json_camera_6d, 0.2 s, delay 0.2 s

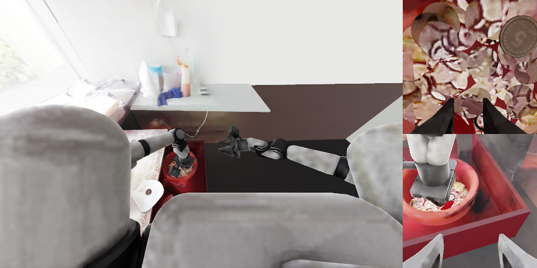R 97 63 598, -87 12 47, 26 -70 67, 45. L -103 198 706, -12 70 70, -90 -38 22, 24. Base. Camera 513, 0 -70 -71
{"right": {"position": [0.097, 0.063, 0.598], "rotation": [-0.408, -0.708, -0.576, 0.261, -0.695, 0.670], "gripper": 0.045}, "left": {"position": [-0.103, 0.198, 0.706], "rotation": [-0.422, 0.600, -0.680, -0.898, -0.379, 0.223], "gripper": 0.024}, "base": [0.000, 0.000, 0.000]}

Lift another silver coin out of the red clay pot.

{"right": {"position": [0.097, 0.063, 0.598], "rotation": [-0.408, -0.708, -0.576, 0.262, -0.695, 0.669], "gripper": 0.046}, "left": {"position": [-0.100, 0.195, 0.699], "rotation": [-0.417, 0.601, -0.682, -0.902, -0.367, 0.228], "gripper": 0.018}, "base": [0.000, 0.000, 0.000]}
